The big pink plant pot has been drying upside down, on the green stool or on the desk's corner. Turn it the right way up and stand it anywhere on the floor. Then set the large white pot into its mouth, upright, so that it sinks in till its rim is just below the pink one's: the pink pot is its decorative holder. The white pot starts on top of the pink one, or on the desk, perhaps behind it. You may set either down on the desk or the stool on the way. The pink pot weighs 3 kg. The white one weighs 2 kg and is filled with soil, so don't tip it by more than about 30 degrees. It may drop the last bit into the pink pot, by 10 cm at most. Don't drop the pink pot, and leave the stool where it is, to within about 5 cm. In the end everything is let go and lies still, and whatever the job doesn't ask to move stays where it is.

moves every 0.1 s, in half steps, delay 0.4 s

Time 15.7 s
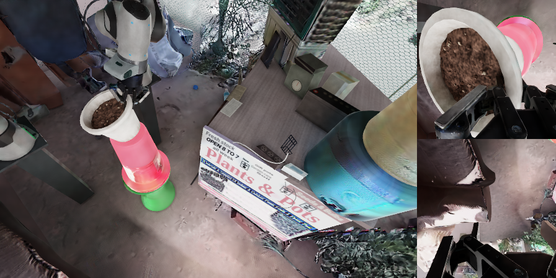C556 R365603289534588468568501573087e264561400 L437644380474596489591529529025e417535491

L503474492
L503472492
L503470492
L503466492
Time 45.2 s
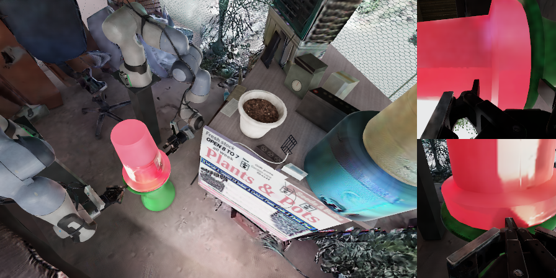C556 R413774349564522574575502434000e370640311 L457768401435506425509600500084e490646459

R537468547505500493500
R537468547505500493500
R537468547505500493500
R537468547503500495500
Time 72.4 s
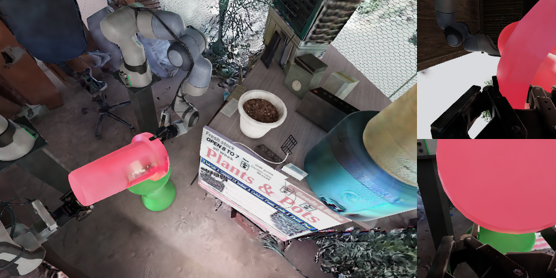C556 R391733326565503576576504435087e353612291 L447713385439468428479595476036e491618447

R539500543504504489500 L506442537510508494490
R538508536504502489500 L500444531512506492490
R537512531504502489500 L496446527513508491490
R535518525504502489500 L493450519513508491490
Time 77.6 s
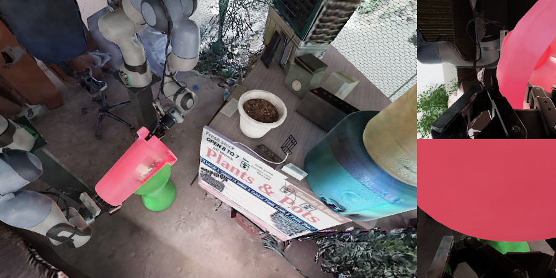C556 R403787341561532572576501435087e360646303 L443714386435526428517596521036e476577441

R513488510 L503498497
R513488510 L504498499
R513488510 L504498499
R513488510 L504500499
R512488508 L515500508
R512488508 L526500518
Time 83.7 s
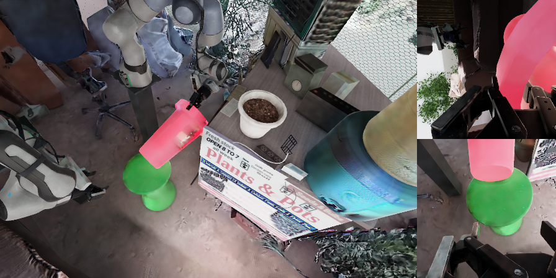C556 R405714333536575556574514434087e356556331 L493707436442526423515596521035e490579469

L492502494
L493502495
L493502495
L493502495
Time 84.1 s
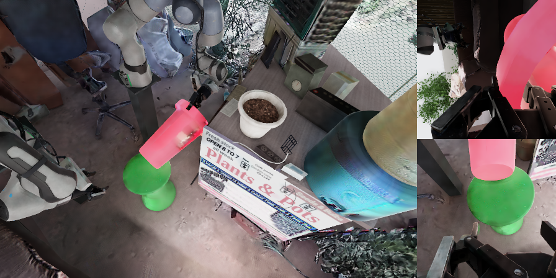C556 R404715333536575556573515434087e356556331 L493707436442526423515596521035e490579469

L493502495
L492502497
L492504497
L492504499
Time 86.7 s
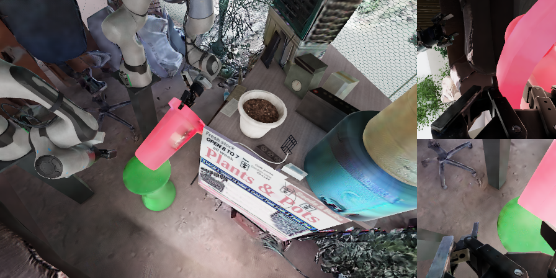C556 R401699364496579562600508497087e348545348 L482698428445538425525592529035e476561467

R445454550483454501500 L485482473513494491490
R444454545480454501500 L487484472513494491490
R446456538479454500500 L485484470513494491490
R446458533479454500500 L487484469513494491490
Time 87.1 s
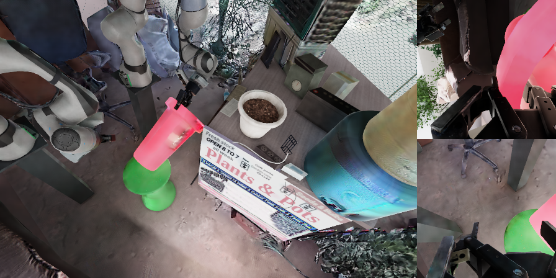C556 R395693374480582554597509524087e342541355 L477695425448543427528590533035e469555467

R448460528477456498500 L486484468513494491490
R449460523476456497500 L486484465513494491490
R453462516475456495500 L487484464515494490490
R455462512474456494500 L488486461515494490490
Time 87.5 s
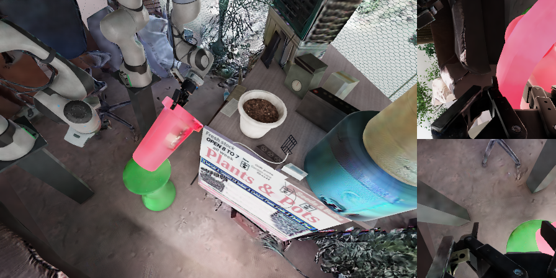C556 R388688381467586539587512548087e335539360 L473692422451548428531587537035e461549467

R461464507472458492500 L489486459514496488490
R464464504471458491500 L489486457514496488490
R470464502470458489500 L489486457514496488490
R475464498470458486500 L491488455515494487490
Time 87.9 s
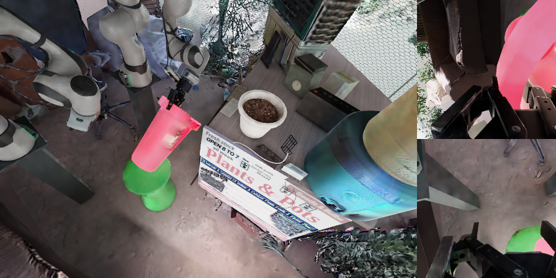C556 R382685385460590520573517567087e328537364 L469689419453553430534584542035e453544469

R480464496471460485500 L491488452515496487490
R484464493470460483500 L490488451515496487490
R491464492470460481500 L491490450515496487490
R496464493470460481500 L493490448515496487490
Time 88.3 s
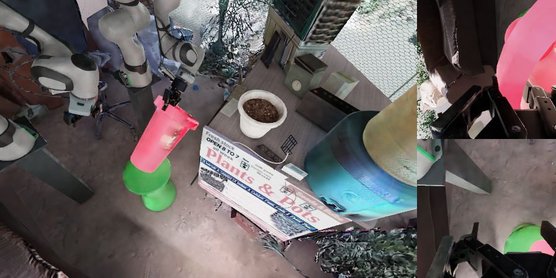C556 R379681386462592499555524580087e321536367 L464686415456559432537581546035e444540471

R500464494471460478500 L491492447514496486490
R506464495471460478500 L492492444514496486490
R510464497471460475500 L490494442515496484490
R514464498472460474500 L490494442515496484490
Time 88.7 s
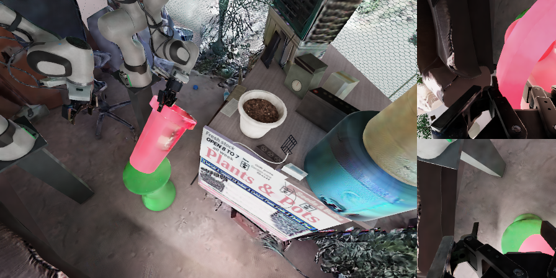C556 R378678386471593479538532587087e314535369 L459684411459564436540576550035e436537474

R520464502475460474500 L491496440515496484490
R524464506477458473500 L491498440515496484490
R529466512478458471500 L489498438515496484490
R531470515480458470500 L490500435515496484490
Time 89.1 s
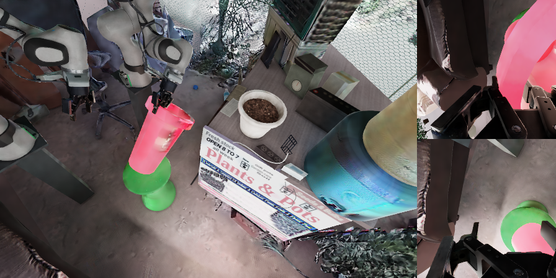C556 R380674386486591461521541589087e308535371 L455682406462570439544572554035e428535476

R531474521481456472500 L488502434516494481490
R531476524482456473500 L487502432516494481490
R531480527482454476500 L487504429516496481490
R531482527483454477500 L487506427516496481490
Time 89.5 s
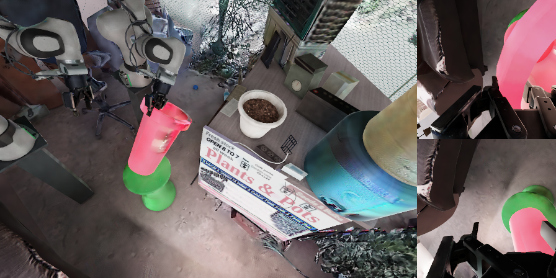C556 R384670388506586450506550587087e303536372 L450680400465575444548566558035e422535478

R527490529484454482500 L489508423514494483490
R527498529484454485500 L487508419514494483490
R523510527482454491500 L487510417514494483490
R519522526480454496500 L487512414514494483490
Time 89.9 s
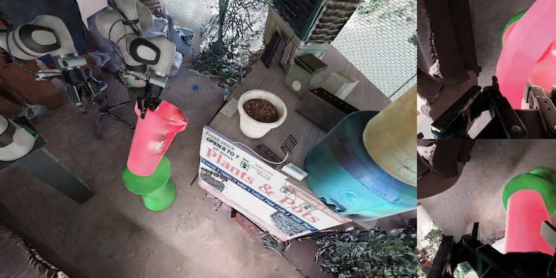C556 R389668393528580446490558581087e300536374 L444679395470581449551559563035e418535480

R511542522480456504500 L486514412514494483490
R504558520481458511500 L486516410513496481490
R495570515484464519500 L484520411513496481490
R491574511487470522500 L483522412513496481490
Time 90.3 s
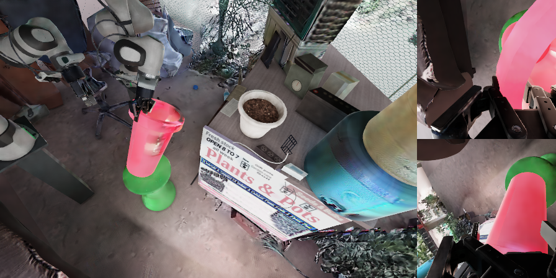C556 R392667397544573448476566572087e299536375 L439678391474585454554552566035e415535479

R492556509493482516500 L481524413512496480490
R494538508498492510500 L480526415512496480490
R501518510 L478530416510496478490
R506504510 L478532419509496479490
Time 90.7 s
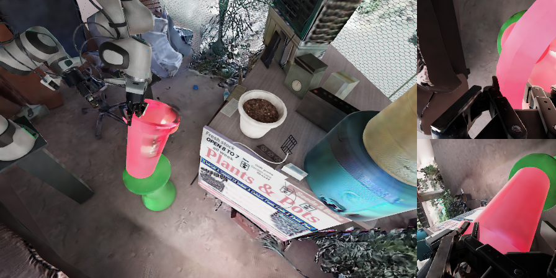C556 R394673399556567452457574552087e307536377 L432678385480590460557543570035e415535475

R508498509 L478534419507496481490
R506498508 L477536420506498482490
R504500505 L478538422506498482490
L478540422504498483490
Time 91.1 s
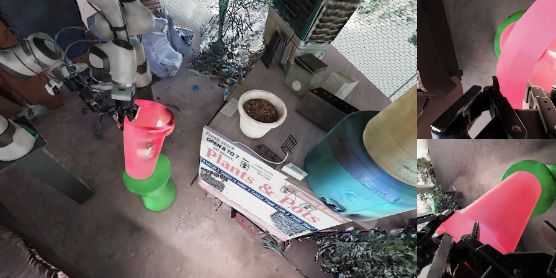C556 R392679399554570453449572547087e315536377 L425679379488594467560533573035e415536471

L474544420506498482490
L470546415506498482490
L467550409507498484490
L472552406510498484490
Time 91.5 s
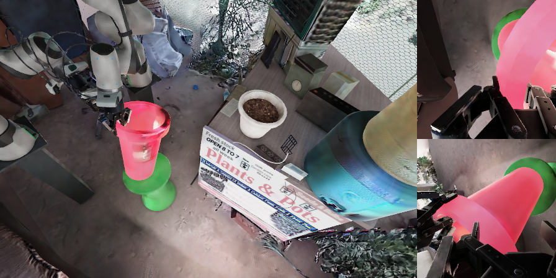C556 R393679400555569453450572548087e316536377 L420680374495596473562524575035e417537466

L476554404510498484490
L481554403510498484490
L494548416505498488490
L498550420504500489490
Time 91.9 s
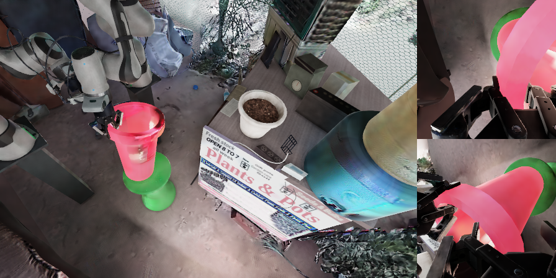C556 R393679400555569453450572548087e317536377 L413682370503597477563516576035e418538462

L500550423504500489490
L502550425504500489490
L507546431502500490490
L508546433502500493490
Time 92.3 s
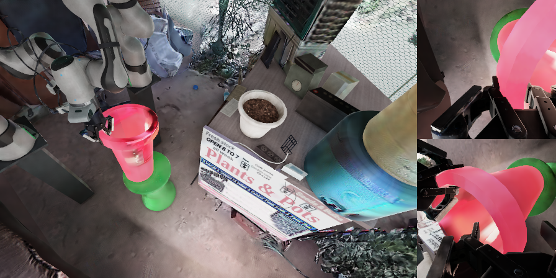C556 R393679400555570453450572548087e317536377 L407685364509598483563508577035e415540455

L511546436502502493490
L511546438502502493490
L508548438502500493490
L505548441502500493490
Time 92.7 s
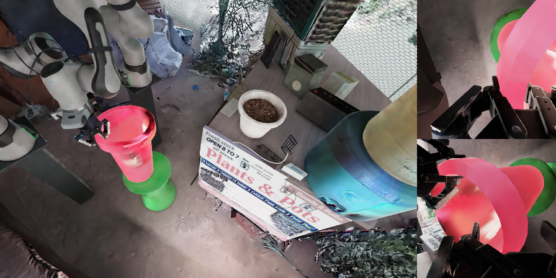C556 R393679400555570453450572548087e317536377 L404686361512598486563504578035e413542451

L505550441502500493490
L507546447502502493490
L510544450
L511542454
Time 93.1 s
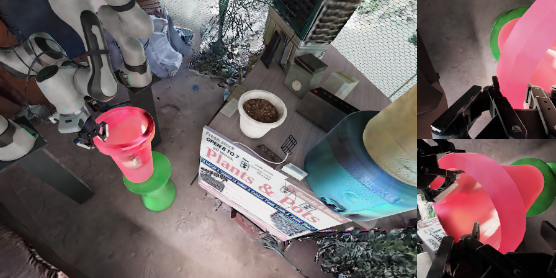C556 R393679400555570453450572548087e317536377 L404687358514598487563501578035e411543448

L512542458
L513540460
L513540460
L513540460
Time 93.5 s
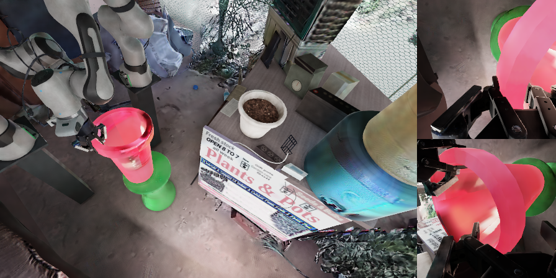C556 R393679400555570453450572548087e317536377 L403688356515598489563499578035e410545446

L513540460
L513540460
L513540460
L513540460
L513540460
L513540460
L513540460
R500500500 L500500500500500500490
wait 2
L500502494
L501504489
L501504483
L503504482
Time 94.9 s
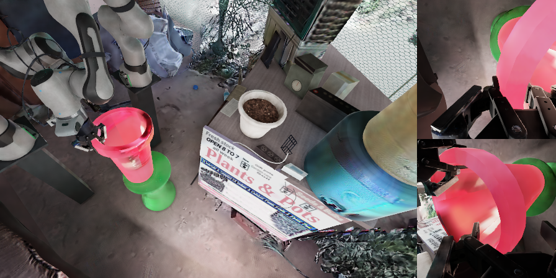C556 R393679400555570453450572548087e317536377 L402688357515598489563499578034e410545446

L503504482
L503506482
L501506483
L498506486
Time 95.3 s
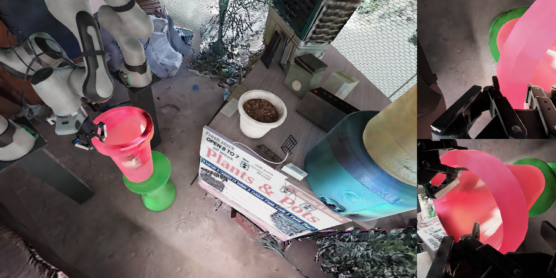C556 R393679400555569453450572548087e317536377 L402688358515598489563499578035e410544447

L497506487
L498506488
L498504491
L498504494
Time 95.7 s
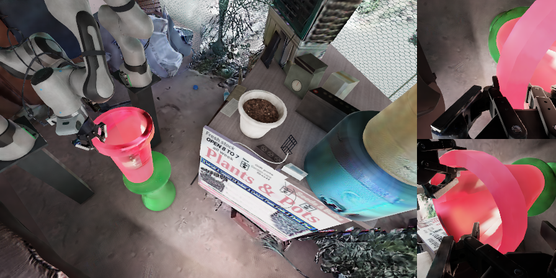C556 R393679400555569453450572548087e317536377 L403688358516598490562499579034e410544447

L497502497
hold
hold
hold
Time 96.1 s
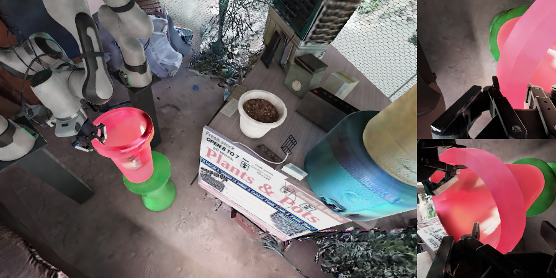C556 R393679400555569453450572548087e317536377 L403688356516598490562498578034e410545446

hold
hold
hold
hold
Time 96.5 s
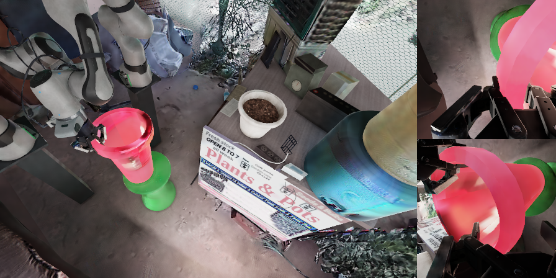C556 R393679400555569453450572548087e317536377 L403688356516598489563498578034e410545445

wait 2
L501500504
L501500504
L501500504
L501500504
L501500504
L500502497503500500490
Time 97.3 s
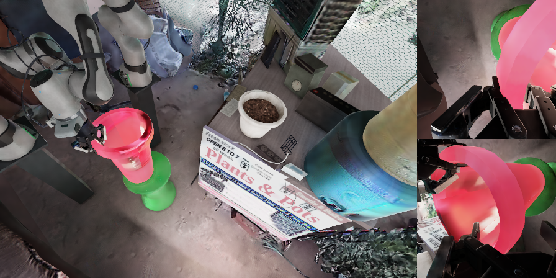C556 R393679400555569453450572548087e317536377 L402689356515598489563499578034e409545445

L499506490504500499490
L499508483507498499490
L498512476509498498490
L495516470510498497490
L494518465512498495490
L493518464512498495490
L493520464512498495490
L497516471510498497490
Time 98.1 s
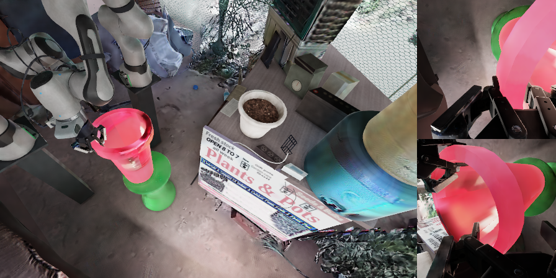C556 R393679400555569453450572548087e317536377 L402689355515598490563499578034e409546444

L497512479507498496490
L500508484506498498536
L501506489506498498536
L501506492504498499536
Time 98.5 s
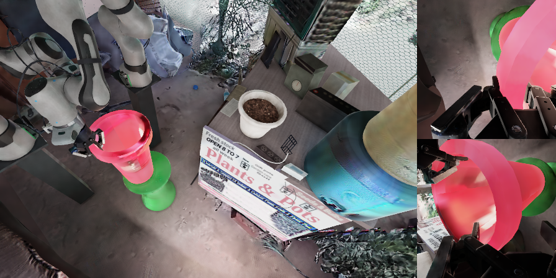C556 R393679400555569453450572548087e317536377 L401691352516599493563495578034e408548441

L499504490504500499528
L497500487502500499516
L493496482
L491496484
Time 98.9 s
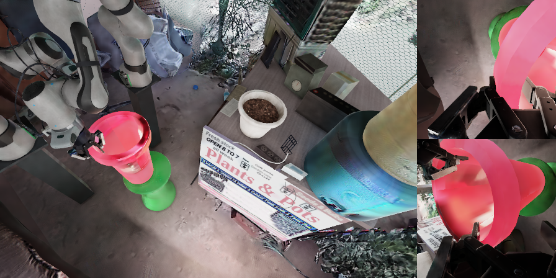C556 R393679400555569453450572548087e317536377 L401692351516599495562493578049e407549439

L492498488
L498500494
hold
hold
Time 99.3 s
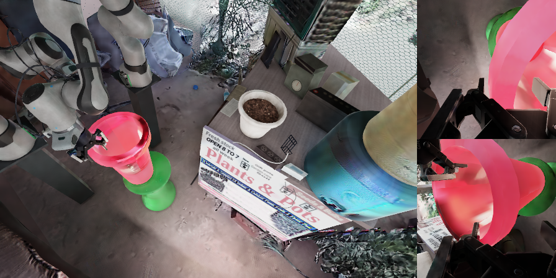C556 R393679400555569453450572548087e317536377 L402692350517599497562492578071e408550438

hold
hold
hold
hold
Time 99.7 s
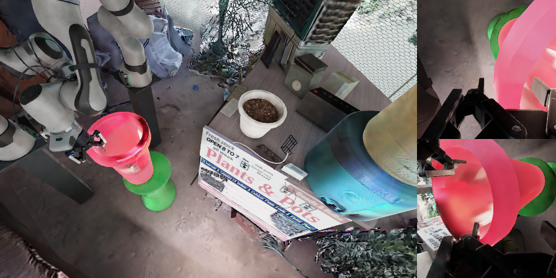C556 R393679400555569453450572548087e317536377 L401692349517599497562492578071e407550438

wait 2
L497474503
L491448502
L487404503500498500506
L482366507501496502506
L495368507504482507506
L508388506506470516500
L525428505510460521500
L538462499511456522500
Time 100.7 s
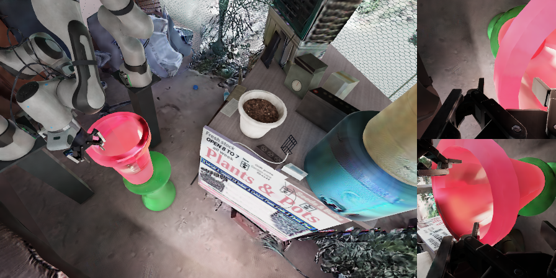C556 R393679400555569453450572548087e317536377 L401687348517598497561492578074e408549440

L546484492513454521500
L543494489514454520500
L540496485516454518500
L536498480516452518500
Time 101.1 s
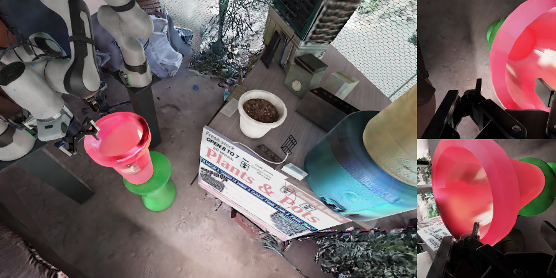C556 R393679400555569453450572548087e317536377 L403671348512599501550493587077e411544448

L534500479517450517500
L534500479519450516500
L536502480520450514500
L534502481520450514500
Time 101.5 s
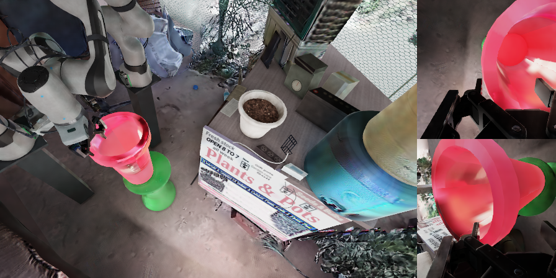C556 R393679400555569453450572548087e317536377 L412668348502600509530491595077e415544446

L535506483522450513500
L534506484523450512500
L535510486525450510500
L534510487525450510500
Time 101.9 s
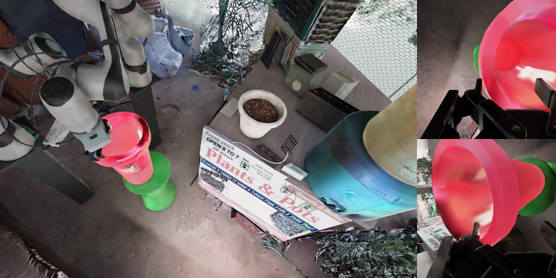C556 R393679400555569453450572548087e317536377 L419668346492598517508484598077e417547441

L536514490526450509500
L536516493526450509500
L536518496528452508506
L537520497528452508506
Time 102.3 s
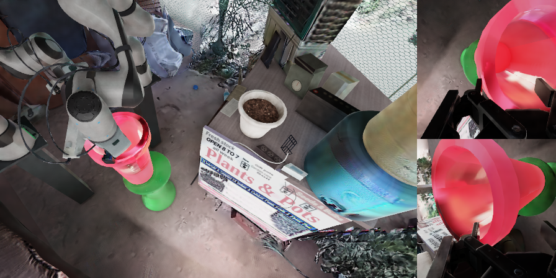C556 R393679400555569453450572548087e317536377 L427668346482595524486473595077e420551436

L536522499529454507507
L536522499529456507500
L522516495522466505500
L518514493521470503500
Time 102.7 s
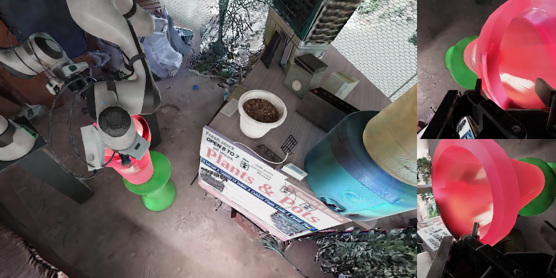C556 R393679400555569453450572548087e317536377 L435670347473591531465460585080e424556430

L512512492518474503500
L508508494518476503500
L508508494515478503500
L502506490511482504500
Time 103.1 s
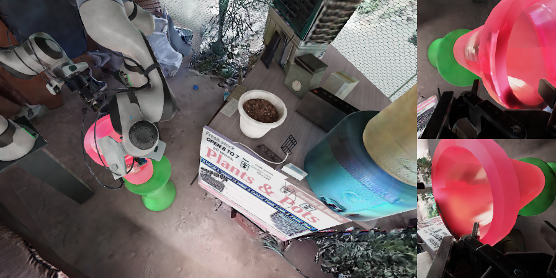C556 R393679400555569453450572548087e317536377 L442674349465586537451449571084e428561425

L501506492510484502500
L502504493511484504500
L503504495513484502500
L505506493513482502500
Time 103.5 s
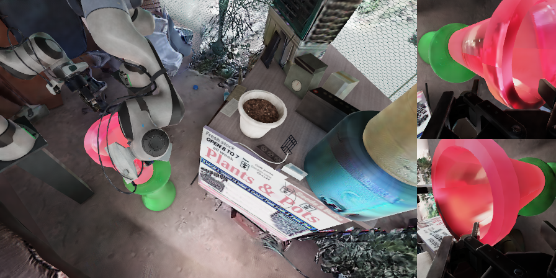C556 R393679400555569453450572548087e317536377 L445675350461583540445444562084e431565422

L501506492510486502500
L497504490507490502500
L491502489504492502500
L488498489503494503500
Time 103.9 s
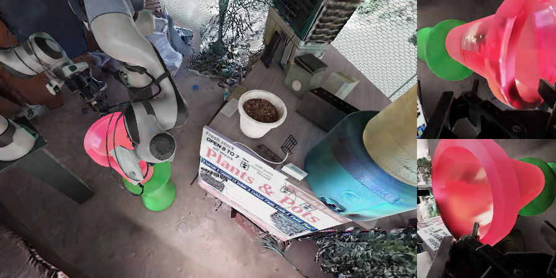C556 R393679400555569453450572548087e317536377 L447676351458581542442441556084e432568420

L488498489501494502500
L487498490501494502500
L491500492
L493502495
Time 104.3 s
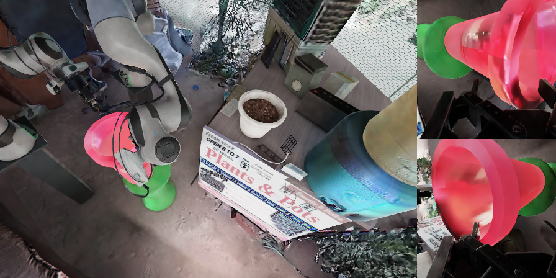C556 R393679400555569453450572548087e317536377 L448677351457580543440439552084e433570419

L497502497
hold
hold
hold
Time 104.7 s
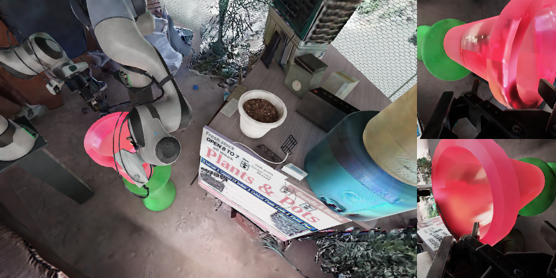C556 R393679400555569453450572548087e317536377 L447676350455579542440439551084e433570419

hold
hold
hold
R504516486 L491514508
